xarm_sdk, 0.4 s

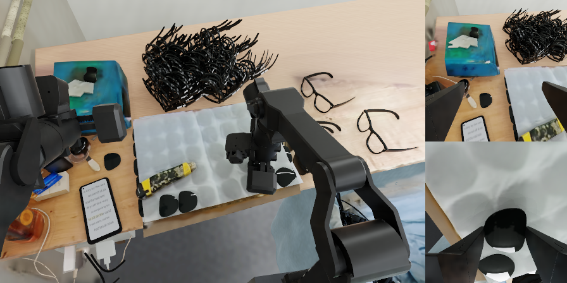R 305 -169 85, 2 -1 -100, 97 -25 2, 43. L 353 188 282, 78 -2 -63, -1 -100 2, 86. Camera 20 -23 676, 53 -6 -84, -12 -99 -1
right.set_servo_cartesian([304.8, -169.1, 85.4, 178.9, 0.1, 75.7])
right.set_gripper_position(428)
left.set_servo_cartesian([352.9, 187.6, 281.7, 178.2, -51.2, 1.0])
left.set_gripper_position(850)

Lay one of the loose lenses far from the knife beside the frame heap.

right.set_servo_cartesian([378.8, -198.0, 115.3, 178.3, -9.3, 50.9])
right.set_gripper_position(421)
